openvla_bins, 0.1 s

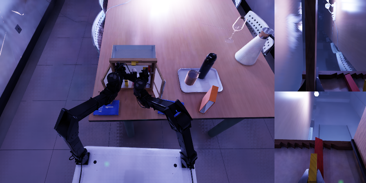R 59 -138 964, 28 -83 49, -2 -52 -86, 7. L -85 -170 892, 19 -85 49, 1 50 86, 7. Camera 962, -2 -51 -86

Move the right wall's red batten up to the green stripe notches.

128 128 128 128 128 128 0 128 128 128 128 128 128 0
